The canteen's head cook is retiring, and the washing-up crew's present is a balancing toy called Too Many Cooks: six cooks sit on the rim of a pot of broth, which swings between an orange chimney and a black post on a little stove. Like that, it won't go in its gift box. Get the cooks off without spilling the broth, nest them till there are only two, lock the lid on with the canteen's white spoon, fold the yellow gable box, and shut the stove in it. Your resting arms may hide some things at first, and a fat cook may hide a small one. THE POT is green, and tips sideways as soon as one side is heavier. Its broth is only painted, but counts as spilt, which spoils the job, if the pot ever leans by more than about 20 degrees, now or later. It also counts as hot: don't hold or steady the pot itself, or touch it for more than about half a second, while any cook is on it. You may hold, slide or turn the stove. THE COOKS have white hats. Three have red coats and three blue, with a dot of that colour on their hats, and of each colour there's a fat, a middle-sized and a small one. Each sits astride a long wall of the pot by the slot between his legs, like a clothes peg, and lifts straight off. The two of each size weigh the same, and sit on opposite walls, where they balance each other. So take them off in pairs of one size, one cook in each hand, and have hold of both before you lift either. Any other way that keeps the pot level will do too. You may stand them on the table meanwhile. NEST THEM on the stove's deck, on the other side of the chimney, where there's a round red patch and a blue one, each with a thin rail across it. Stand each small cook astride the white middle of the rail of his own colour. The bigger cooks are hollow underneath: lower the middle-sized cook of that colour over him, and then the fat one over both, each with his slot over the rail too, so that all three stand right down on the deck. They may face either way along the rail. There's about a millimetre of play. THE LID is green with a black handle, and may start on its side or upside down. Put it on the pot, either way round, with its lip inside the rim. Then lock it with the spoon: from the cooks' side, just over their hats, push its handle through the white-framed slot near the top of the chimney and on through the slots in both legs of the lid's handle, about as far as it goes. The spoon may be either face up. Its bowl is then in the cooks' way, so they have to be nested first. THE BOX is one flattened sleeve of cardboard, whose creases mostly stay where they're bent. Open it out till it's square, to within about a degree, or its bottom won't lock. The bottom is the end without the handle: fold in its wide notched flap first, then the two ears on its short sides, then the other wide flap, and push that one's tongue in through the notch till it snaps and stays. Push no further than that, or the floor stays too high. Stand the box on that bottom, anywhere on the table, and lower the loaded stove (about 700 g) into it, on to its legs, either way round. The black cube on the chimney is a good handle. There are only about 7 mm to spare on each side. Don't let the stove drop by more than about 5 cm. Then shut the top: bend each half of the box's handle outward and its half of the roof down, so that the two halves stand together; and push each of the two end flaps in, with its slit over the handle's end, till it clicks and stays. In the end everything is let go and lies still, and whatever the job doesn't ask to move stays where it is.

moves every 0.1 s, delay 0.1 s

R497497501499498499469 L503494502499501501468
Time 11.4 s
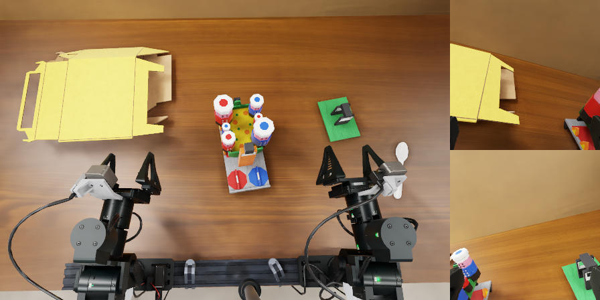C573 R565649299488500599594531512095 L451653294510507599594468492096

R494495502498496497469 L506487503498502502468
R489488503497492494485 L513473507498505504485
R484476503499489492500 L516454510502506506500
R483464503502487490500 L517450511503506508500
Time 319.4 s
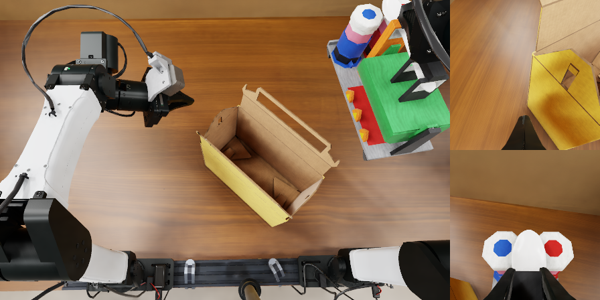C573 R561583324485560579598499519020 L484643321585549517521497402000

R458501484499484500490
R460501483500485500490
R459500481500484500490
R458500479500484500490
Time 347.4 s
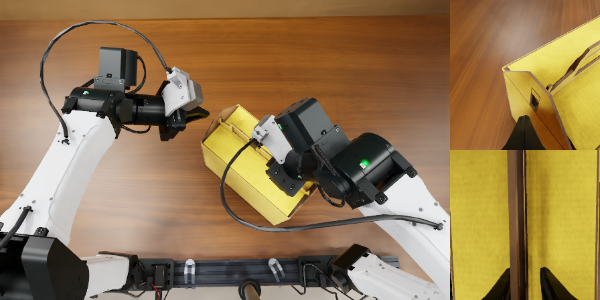C573 R527650288475593525568499573022 L492644314585550517521497402000

R498499498
R498501498
R498504498499500500500
R498507497
R499509496
R499508496498500500491
R500505496499500500491
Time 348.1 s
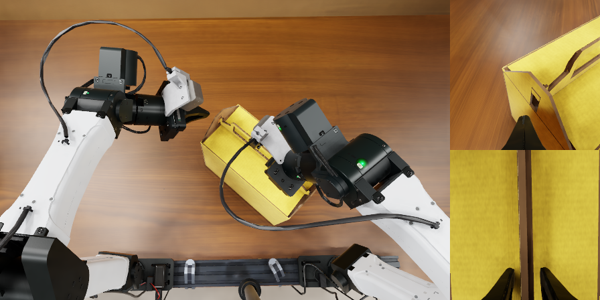C573 R527651288475594525569499572018 L492644314585550517521497402000

R499502497
R499502497
R499502497
R499502497
R500501497
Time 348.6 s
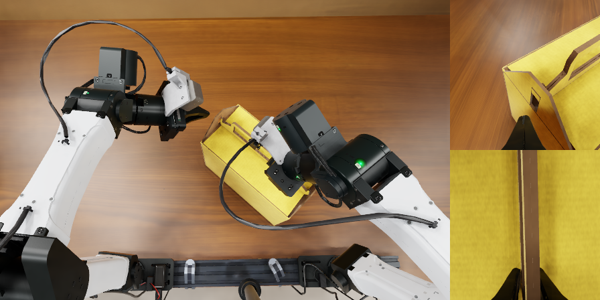C573 R527652288475594525569499572013 L492644314585550517521497402000

R500500497
R500500498
R500500498
R500500498499499500487
R500500498499499500487
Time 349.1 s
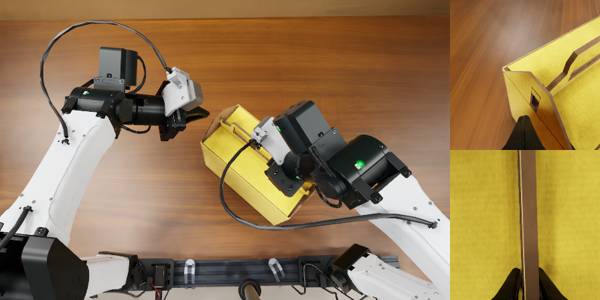C573 R527652288475594525569500572009 L492644314585550517521497402000

R500499499500500500495
R500498500500500500495
R500498500500500500495
hold
R500498500
R500498500
R500498500
R500498501
R500498501
R499498501
R499498501
R499498501 L503500499
R499498501 L506500497
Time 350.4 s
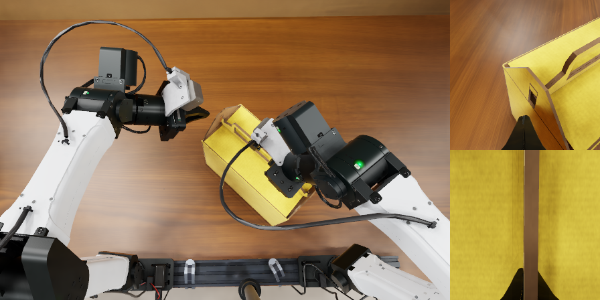C573 R527652287475594524569500572006 L492644314585550517520498402000

R499498501 L511500493
R499498501 L514500490
R499498501 L514502488
R499498501 L512504488497499501500
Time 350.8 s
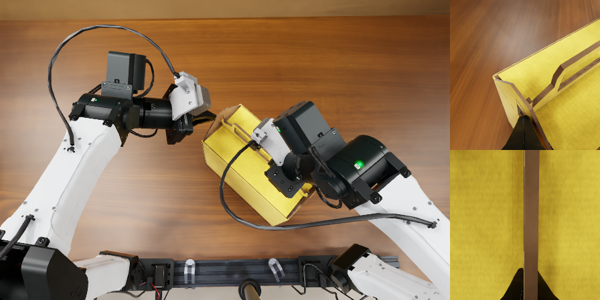C573 R527652287475594524569500572006 L497643311586548516518500402000

L509507490496498501500
L509508491497498501500
L505507494497498501500
L502506496497498501500
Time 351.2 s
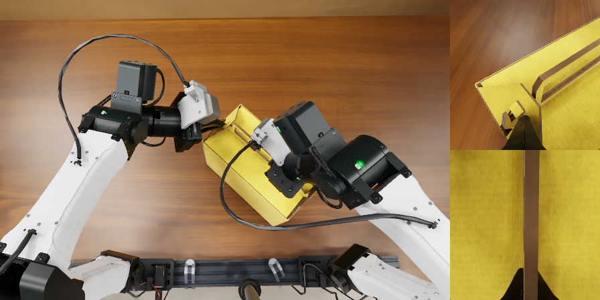C573 R527652287475594524569500572006 L500644308586548516518500402000

R499499501501500500519 L501504498497498501500
R499499501501500500519 L501505499497499501500
R499500501501500500514 L501505499497499501500
R500503500 L501505499
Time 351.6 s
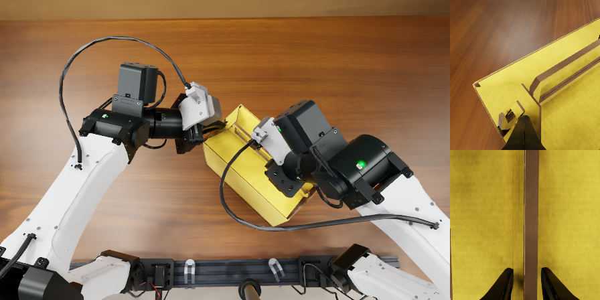C573 R527651287475594524569500572023 L501644308586549517519499402000

R501503500 L501505499
R501503500 L500504499
R501492501501500501500 L497498504499500500500
R500482502502500502500 L493492510501500499500
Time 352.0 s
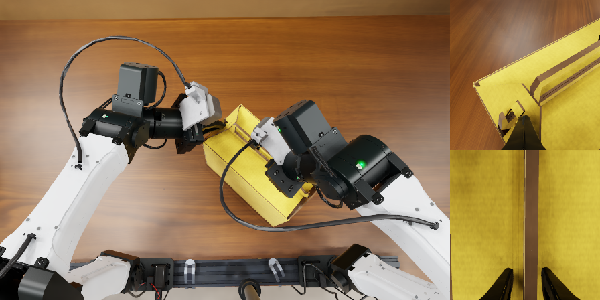C573 R527651288475594525569500572024 L501644308586549517520499402000

R502469502502501503500 L487488517
R504461503503501504500 L482486523
R507460498503501505500 L477484529504501498540
R510462493503500505500 L474483532506501497540
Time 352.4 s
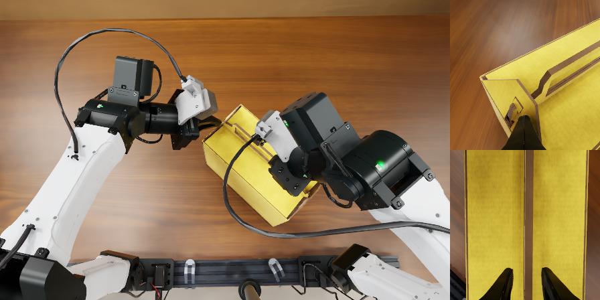C573 R527642287473592527569499572024 L497644310585551515520495402008

R517474481502499505500 L474486531506502497540
R522484473503499506500 L475490529506502498540
R519492475502498505500 L481492523506502498532
R521500472500498503476 L481493523506502498512
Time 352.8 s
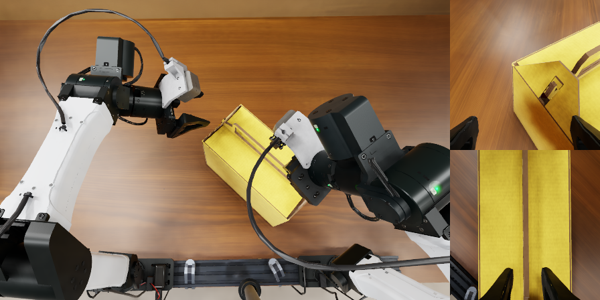C573 R532632282469590532570499571024 L490643317585551515521494402073

R522506469498498502476 L479493524504502498500
R519507474498498501494 L481493523504501498500
R519509472 L487493517506501498500
R520516470498498500500 L492491511506501498500
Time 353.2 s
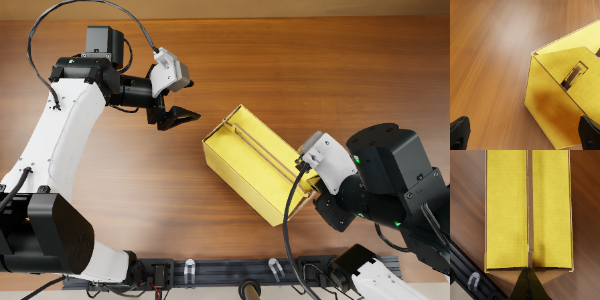C573 R539631274466588534570500571000 L485643322584552514520494402079

R516526475498498501500 L494491509504501497500
R510528483500498502500 L494491509503500497500
R503535491500498503500 L494492509503500497500
R499538495500497503500 L494493509503499497500
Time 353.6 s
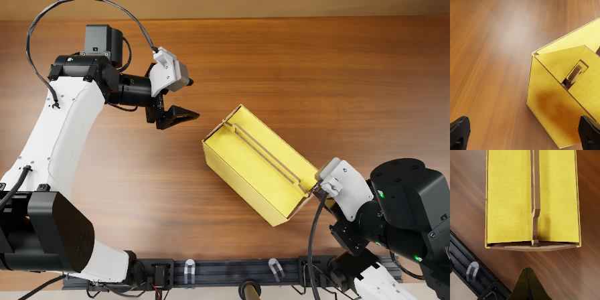C573 R545637267464585538571499571000 L485642323585551514519496402079

R493531503498498500500 L495494507502500498500
R487520510497499498500 L498497503
R484514514496500498500 L499498502
R487515513495501497500
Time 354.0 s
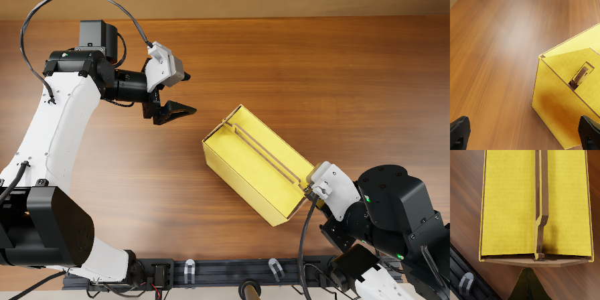C573 R541643270461584538569499573000 L484641324586549515519497402079

R490517511496502497500
R491518510497501498500
R494517507497501498500
R497516503496501498500
